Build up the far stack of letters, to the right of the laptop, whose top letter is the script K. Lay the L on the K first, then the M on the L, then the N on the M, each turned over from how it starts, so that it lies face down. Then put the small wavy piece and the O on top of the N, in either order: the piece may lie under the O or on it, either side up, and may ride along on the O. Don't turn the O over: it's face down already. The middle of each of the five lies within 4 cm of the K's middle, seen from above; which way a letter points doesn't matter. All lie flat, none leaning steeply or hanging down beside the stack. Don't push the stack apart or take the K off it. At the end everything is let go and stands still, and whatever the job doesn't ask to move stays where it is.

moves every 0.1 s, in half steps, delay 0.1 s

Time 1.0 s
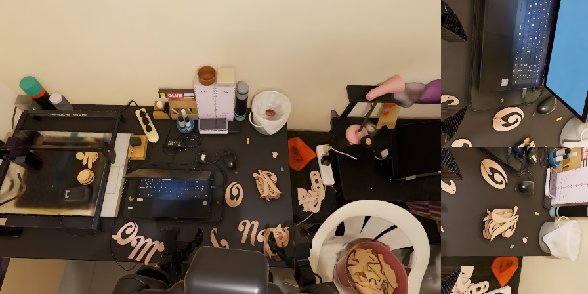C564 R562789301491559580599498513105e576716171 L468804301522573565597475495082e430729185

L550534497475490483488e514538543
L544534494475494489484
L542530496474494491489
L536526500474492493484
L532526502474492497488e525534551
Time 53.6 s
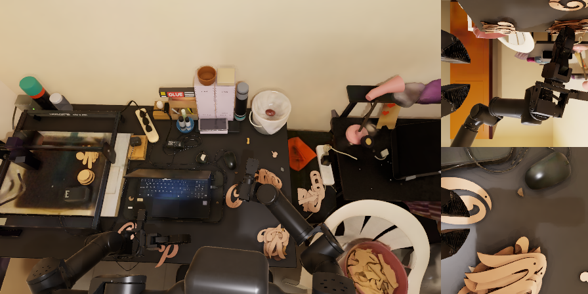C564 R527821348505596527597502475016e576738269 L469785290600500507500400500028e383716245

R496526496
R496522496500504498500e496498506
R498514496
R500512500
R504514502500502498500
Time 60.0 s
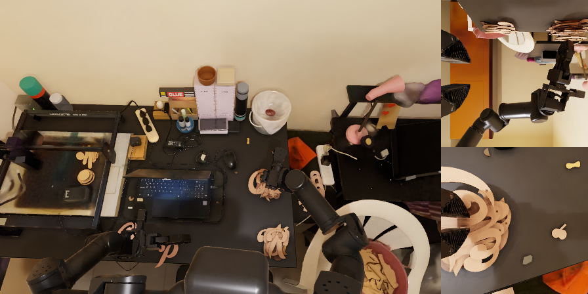C564 R554817358501597525595507470014e591726275 L469785290600500507500400500028e383716245

R547504526500500508490
R553516523500504504490
R541524518498504504490
R516530507
R508526506
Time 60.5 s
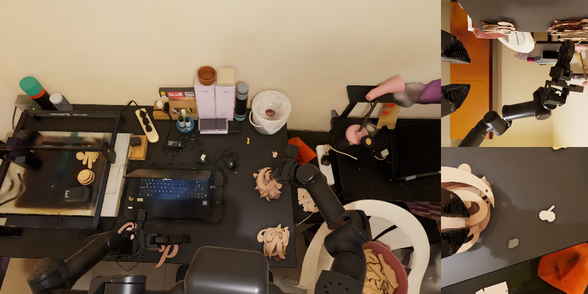C564 R564820363496597524594512468014e592723279 L469785290600500507500400500028e383716245

R500522502
R500520502
R500510502502500500514
R498502502502500500509
R500498502500500500507
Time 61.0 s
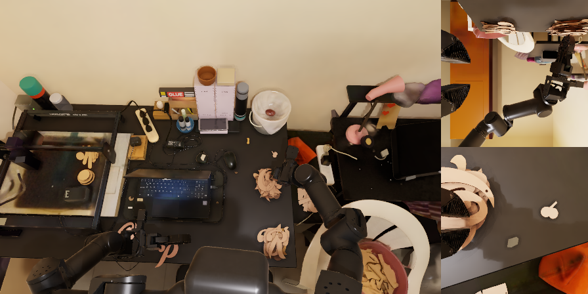C564 R564825363495597524594512468017e590723281 L469785290600500507500400500028e383716245

hold
R502484502
R498470502
R496448498502500500506
R495436490500500500506
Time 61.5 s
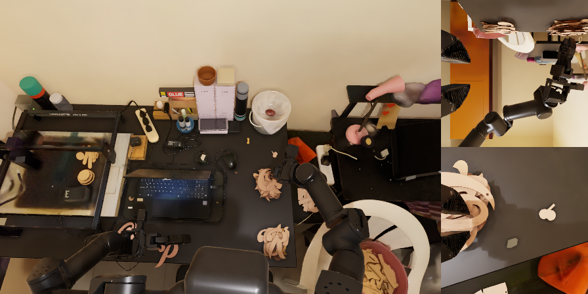C564 R564820363496597523594512468022e591723279 L469785290600500507500400500028e383716245

R481426475502498502529e530514461
R474422465502498502526e528520451
R468434458500500502540
R472444463502500502533
R479460473502500502536
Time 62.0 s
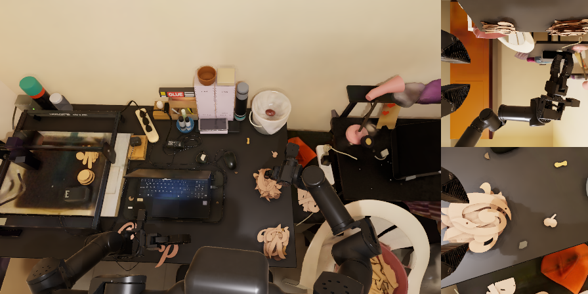C564 R559803356496597523594512469060e598725271 L469785290600500507500400500028e383716245

R489472479500500500523
R494486492500500500513
R498494500500500500505
hold
hold
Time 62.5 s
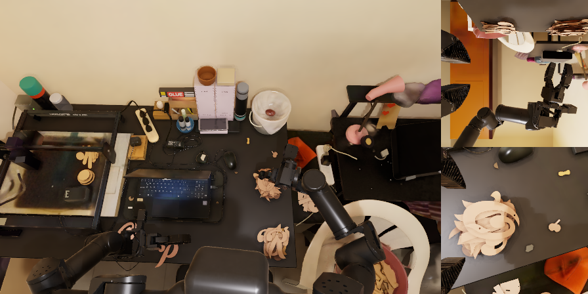C564 R556798352495597523594512469089e600726268 L469785290600500507500400500028e383716245

hold
hold
hold
hold
hold
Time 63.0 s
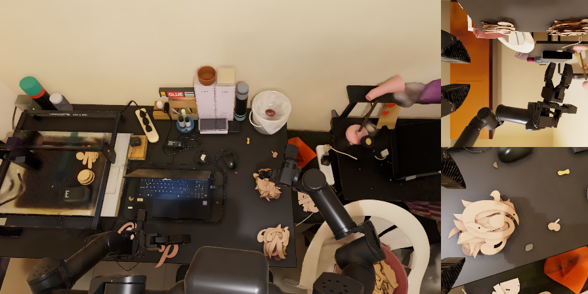C564 R556798352495597523594512469089e600726268 L469785290600500507500400500028e383716245

hold
hold
hold
hold
hold
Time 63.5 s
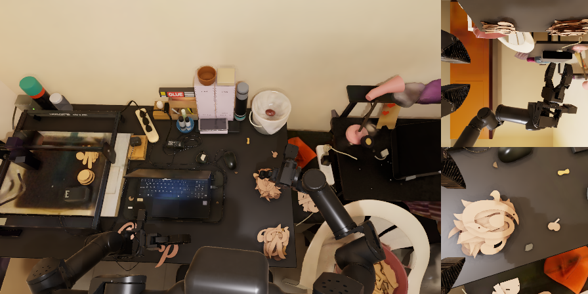C564 R556798352495597523594512469089e600726268 L469785290600500507500400500028e383716245

done
